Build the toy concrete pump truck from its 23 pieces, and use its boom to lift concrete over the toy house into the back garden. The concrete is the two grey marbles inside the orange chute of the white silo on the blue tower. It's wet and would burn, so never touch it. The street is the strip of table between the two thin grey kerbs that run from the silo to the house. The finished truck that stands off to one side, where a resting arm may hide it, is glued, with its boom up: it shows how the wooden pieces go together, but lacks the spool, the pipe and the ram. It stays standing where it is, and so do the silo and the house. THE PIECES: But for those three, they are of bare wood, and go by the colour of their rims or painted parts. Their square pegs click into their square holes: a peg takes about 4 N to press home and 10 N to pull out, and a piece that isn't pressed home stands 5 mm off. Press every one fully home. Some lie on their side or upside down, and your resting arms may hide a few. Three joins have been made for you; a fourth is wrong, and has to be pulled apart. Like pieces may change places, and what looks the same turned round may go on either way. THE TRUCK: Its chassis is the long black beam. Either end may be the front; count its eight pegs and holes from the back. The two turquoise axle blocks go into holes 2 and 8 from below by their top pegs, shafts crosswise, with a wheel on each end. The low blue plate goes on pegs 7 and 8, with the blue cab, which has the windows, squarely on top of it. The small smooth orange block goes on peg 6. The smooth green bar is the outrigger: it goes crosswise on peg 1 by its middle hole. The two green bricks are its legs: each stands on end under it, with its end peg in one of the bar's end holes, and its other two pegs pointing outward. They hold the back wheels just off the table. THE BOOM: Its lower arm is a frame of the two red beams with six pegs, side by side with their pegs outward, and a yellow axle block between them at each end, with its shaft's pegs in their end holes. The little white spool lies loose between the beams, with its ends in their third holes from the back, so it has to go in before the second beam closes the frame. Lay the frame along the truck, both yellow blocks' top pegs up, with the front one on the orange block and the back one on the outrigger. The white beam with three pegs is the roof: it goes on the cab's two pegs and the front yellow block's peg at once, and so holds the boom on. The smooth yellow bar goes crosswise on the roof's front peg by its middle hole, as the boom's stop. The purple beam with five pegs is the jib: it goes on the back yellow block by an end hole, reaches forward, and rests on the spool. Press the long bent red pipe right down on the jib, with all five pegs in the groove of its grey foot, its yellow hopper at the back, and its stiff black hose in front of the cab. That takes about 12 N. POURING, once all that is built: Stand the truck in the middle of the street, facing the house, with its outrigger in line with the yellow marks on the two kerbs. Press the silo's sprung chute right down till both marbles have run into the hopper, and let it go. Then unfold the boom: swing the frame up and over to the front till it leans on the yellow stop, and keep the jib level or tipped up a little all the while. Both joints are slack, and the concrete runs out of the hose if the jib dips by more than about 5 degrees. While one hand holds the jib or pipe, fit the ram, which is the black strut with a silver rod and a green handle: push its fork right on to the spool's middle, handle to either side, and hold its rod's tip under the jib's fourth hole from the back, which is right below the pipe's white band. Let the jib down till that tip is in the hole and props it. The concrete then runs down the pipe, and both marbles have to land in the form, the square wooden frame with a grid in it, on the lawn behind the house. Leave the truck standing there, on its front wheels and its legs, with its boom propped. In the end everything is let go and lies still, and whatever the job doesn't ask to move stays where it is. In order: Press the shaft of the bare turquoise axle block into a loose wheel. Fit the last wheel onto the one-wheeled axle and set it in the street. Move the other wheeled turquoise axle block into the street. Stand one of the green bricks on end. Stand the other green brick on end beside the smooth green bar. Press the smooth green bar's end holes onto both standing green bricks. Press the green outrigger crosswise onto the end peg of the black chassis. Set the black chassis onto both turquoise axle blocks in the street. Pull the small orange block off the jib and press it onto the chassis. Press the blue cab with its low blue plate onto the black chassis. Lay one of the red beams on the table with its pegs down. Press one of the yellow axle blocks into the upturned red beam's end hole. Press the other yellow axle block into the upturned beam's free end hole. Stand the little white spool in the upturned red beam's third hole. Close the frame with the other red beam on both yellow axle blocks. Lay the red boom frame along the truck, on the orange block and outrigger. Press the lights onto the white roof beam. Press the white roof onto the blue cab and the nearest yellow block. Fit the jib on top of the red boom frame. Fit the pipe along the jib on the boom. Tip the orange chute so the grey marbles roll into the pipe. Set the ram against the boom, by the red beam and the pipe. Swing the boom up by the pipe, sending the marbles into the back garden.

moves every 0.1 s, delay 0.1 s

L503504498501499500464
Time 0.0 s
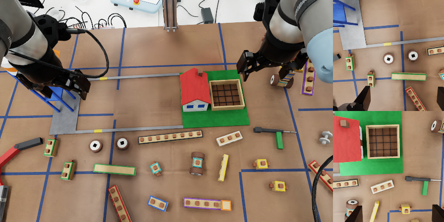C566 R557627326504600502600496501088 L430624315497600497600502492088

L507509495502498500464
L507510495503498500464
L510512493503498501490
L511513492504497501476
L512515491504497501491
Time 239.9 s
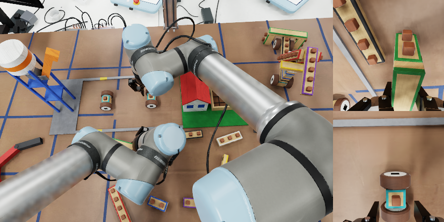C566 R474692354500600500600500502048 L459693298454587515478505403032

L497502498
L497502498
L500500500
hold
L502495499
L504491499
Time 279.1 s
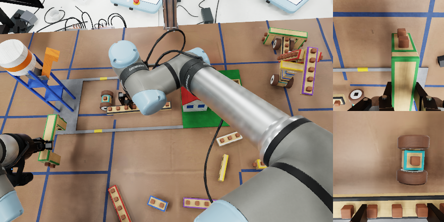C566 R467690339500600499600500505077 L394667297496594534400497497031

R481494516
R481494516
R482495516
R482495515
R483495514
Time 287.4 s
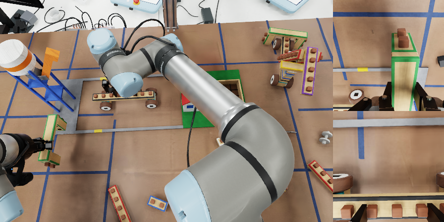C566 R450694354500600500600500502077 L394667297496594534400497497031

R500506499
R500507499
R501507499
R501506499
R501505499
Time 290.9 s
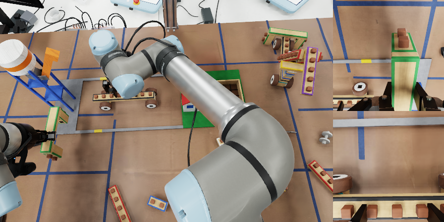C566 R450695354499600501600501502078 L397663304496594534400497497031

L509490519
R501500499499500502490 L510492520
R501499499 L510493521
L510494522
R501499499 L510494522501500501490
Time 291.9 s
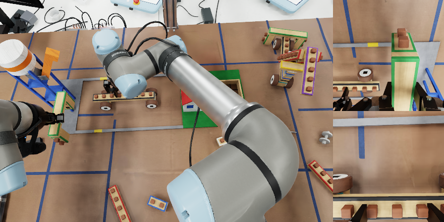C566 R450695353496600500600504502077 L403658315495594534400496497031

R500498500 L510498522
R500498500 L510499522500500501490
R500498500 L510499523
R500497500500500501490 L511500523
R500497501 L511500523
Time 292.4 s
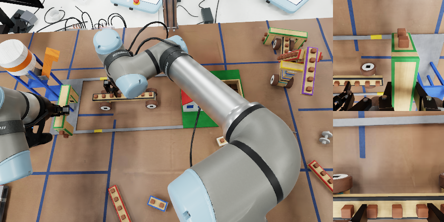C566 R450694353495600500600505502077 L406658322494594534400495497031

R501498501 L511500522
R500498501 L511501522
L511502522
R500499500500500501490 L511503523
L511503523500500501490
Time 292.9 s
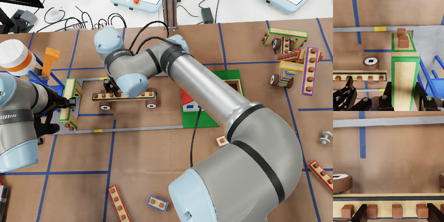C566 R450694353495600500600505502077 L409658328494594534400495497031

L511504523
L511504523
R500500500 L511504523
L510504521
L509506520
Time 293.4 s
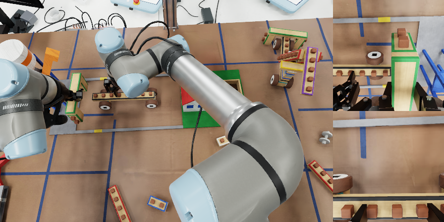C566 R450693353494600500600506502077 L413659335493594534400494497031

L509508519
L509510519
L509512519
L510512520500500501490
L510513520
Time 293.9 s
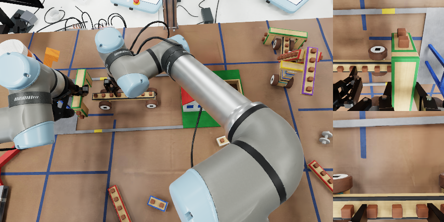C566 R450693353494600500600506502077 L415662340493594534400494497031

L509511518
L507514515
L506517512
L505519510
L504519508
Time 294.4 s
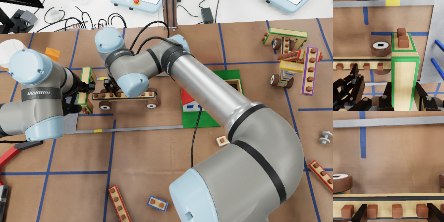C566 R450693353494600500600506502077 L418666345493594534400493497031

L503519507
L503516505
L502516503
L502515501
L501514500
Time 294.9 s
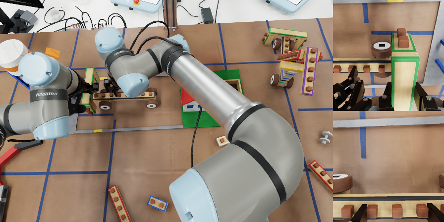C566 R450693353494600500600506502077 L419671347492594534400493497031

L501513500
L501513500
L501512500
L501511500
L500510499
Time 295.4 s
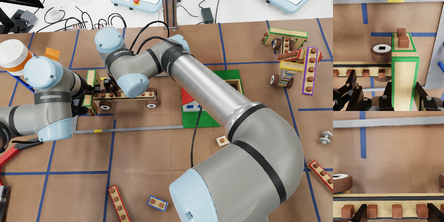C566 R450693353494600500600506502077 L419675347492594534400493497031

L500509499
L500508499
L500508499
L500507500
L500506500
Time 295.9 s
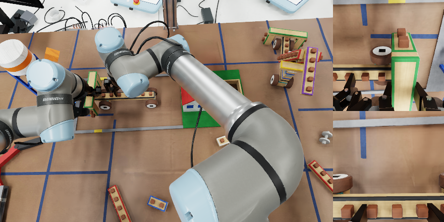C566 R450693353494600500600506502077 L419677347492594534400493497031

L500505500
L500505500
L500505499
L500505499
L500505499
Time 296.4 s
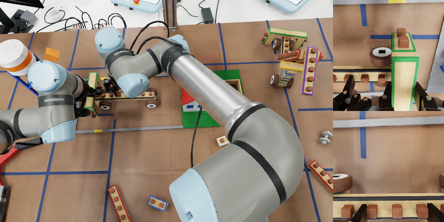C566 R450693353494600500600506502077 L419678347492594534400493497031

L500505499
L500505500
L500506500
L500506500
L500506500
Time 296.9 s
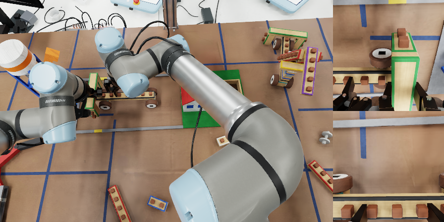C566 R450693353494600500600506502077 L419679347492594534400493497031

L500505499
L500504499
L500502499
hold
hold
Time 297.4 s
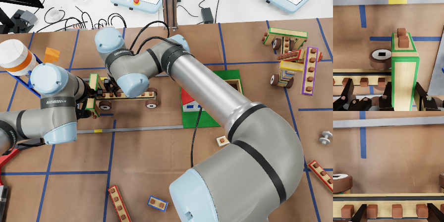C566 R450693353494600500600506502077 L419681347492594534400493497031

hold
L500503500
L500504500
L500505500
L500504500501500499490
L500504500
L500504500
L500504500
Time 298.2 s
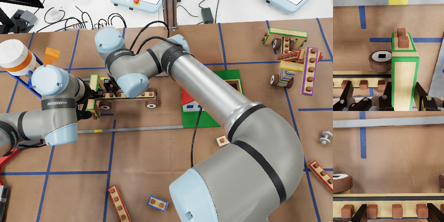C566 R450693353494600500600506502077 L419682347493594535400493497031

L500504500
L500504500
L500504500
L500504500
L500503500
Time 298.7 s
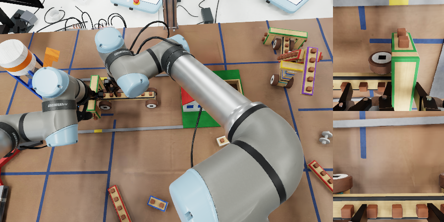C566 R450693353494600500600506502077 L419683347493593535400494497031

L500503500
L500503500
L500503500
L500503500
L500502500
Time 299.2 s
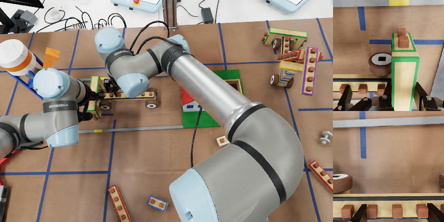C566 R450693353494600500600506502078 L419684347493593535400494497031

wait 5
L500500501
L500501501
L500502501
L500502501
L500502501
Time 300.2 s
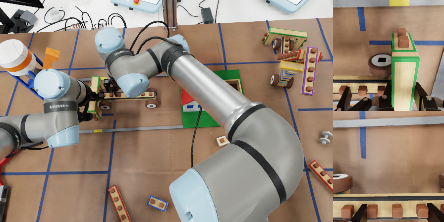C566 R450693353494600500600506502078 L419685347493594535400494497031

L500503501
L500503501
L500503500
L500502500
L500502500
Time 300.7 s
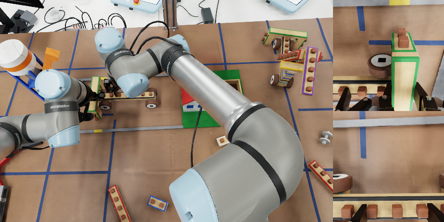C566 R450693353494600500600506502078 L419686347493593535400494497031

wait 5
L500501499
hold
L500502499
L500503499
L500504500
L500504500
L500504500
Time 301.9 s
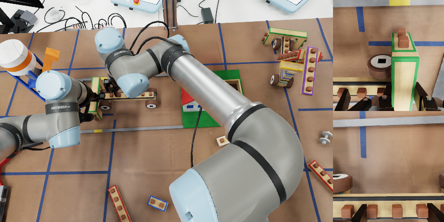C566 R450693353494600500600506502077 L419687347493593535400494497031

L500504500
L500504500
L500504500
L500504500
L500504500
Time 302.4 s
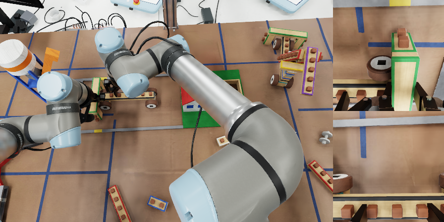C566 R450693353494600500600506502077 L419688347493593535400494497031

L500504500
L500503500
L500502500
hold
hold
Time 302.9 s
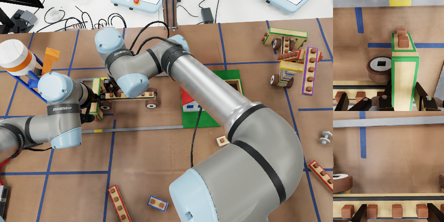C566 R450694353494600500600506502077 L419689347493593535400494497031

hold
L500501500500500499516
L500501500500500499516
L500501500500500499516
L500501500500500499516
L500501500500500500515
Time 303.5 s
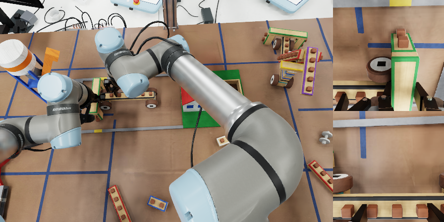C566 R450694353494600500600506502077 L419689347494593535400494497040

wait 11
L500496498
R499500500 L501493497
L501491497
R499501500 L501489496
L501489496
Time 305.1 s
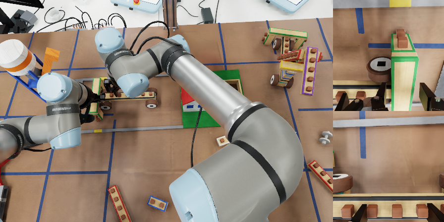C566 R450693353494600500600506502077 L419688347494593535400494497047

L501489496
L501489496
L501490496
R500502500499500499490 L500491496
R500502500 L500492496
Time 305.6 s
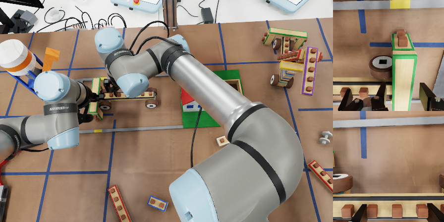C566 R450693353494600500600506502077 L419685346494593535400494497047

R500502500 L500492496
L500493497
L500493497
L500494497
L500495498
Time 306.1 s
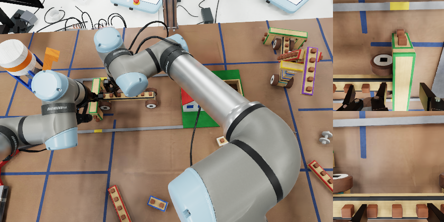C566 R450694353495600499600505502077 L419683345494593535400494497047

R500500500500500500514 L500496498
R500500500500500500506 L500496498
R500500500500500500506 L500496498
R500500500500500500506 L500496498
R500500500500500500505 L500495498
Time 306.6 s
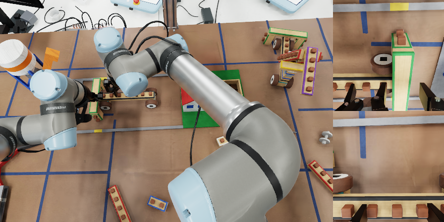C566 R450694354495600499600505502081 L419682345494593535400494497047

L500495498
L500495498
L500495498
L500495498
L500496498
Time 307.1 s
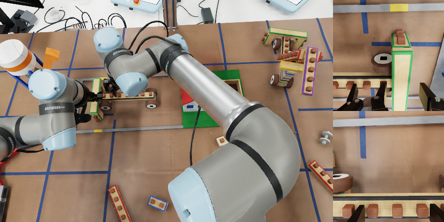C566 R450694354495600499600505502083 L419681344494593535400494497047

L500497499
L500498499
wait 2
R500495500 L505500496500502499500
R500491500 L509501492500504499500
R500491500 L509501492500504499500
R501487500 L512502490500506499500
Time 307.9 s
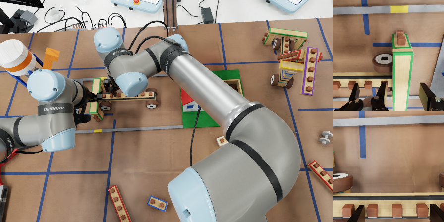C566 R450694353495600499600505502083 L420680343494593535400495498047

R501485500 L514502488501507499500
R501483499 L516503486501508499500
R502483499 L518503485501509498500
R502482500 L519503484501509498500
R502482500 L519503484501509498500
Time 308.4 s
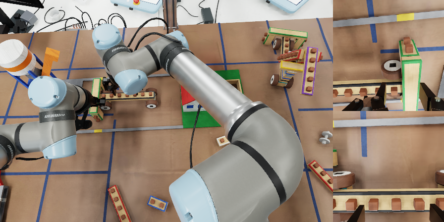C566 R450690353495600498600505502083 L424681339498593536400496505047

R502484500 L516502487501507499500
R504485498501502500468 L516502487501507499500
R506485496501503500468 L516502487501508499500
R507485494501504499468 L517503486501508499500
R509486492501505499490 L518503485501509498500
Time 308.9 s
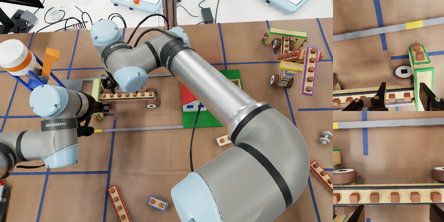C566 R451686352495600499600505501076 L429681335502593537401497513047

R509485491501505499481 L519503484501509498500
R510485490501505499500 L519503484501509498500
R509485490501505499500 L519503484502509498500
R508488492501504500500 L516503487501507499500
R509488490501505500500 L516502487501507499500
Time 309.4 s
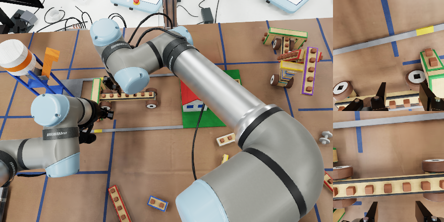C566 R453682350496600500600504496051 L434682330507593537403499522047

R510488489501506500500 L516502487501508499500
R512488487501507499500 L517502486501508499500
R513487485501508499500 L518503485501509498500
R514486485501508499500 L518503484501509498500
R514486484501508499500 L519503484501509498500
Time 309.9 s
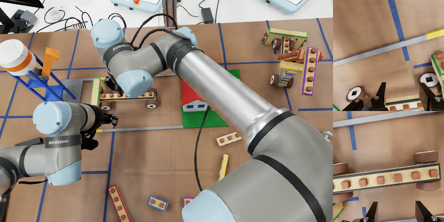C566 R456679346497600501599503490051 L439683326511592537405500530047

R515486484501508499500 L519503484501509498500
R513488486501507499500 L516502486501508499500
R513488486501507499500 L516502486501508499500
R513489485501507499500 L516503486501508499500
R514489484501508499500 L517503485502508499500
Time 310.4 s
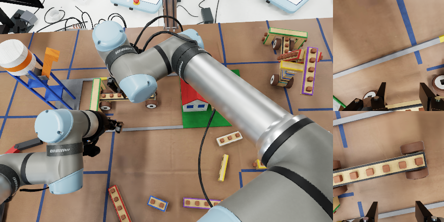C566 R460676342498600502598502482051 L444684321516592537408501538047

R514488483501508499500 L518503485502508498500
R515488483501508499500 L519503484502508498500
R515488483501508499500 L519503484501509498500
R515488483501508499500 L519503484501509498500
R513490486501507499500 L516502487501508499500
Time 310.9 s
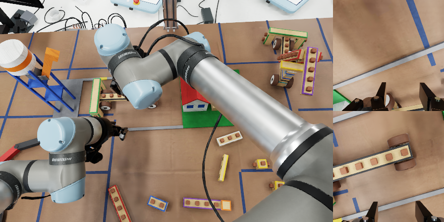C566 R465672336499600503596501474051 L449685316521591537411502546047

R513492485501507499500 L516502487501508499500
R514493485501507499500 L516502486501508499500
R515494483501508499500 L517502485501508499500
R516495482501508499500 L518503485501508499500
R516495482501508498500 L518503484501508498500
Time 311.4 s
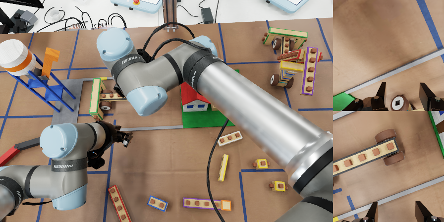C566 R469670332501600504594500466051 L454685312525590535415502553047

R516496481501508498500 L518503484501509498500
R516496481501508498500 L518503484501509498500
R514496484501507499500 L516502486501508499500
R514497484501507499500 L516502486501508499500
R515497484501507499500 L516502486501508499500
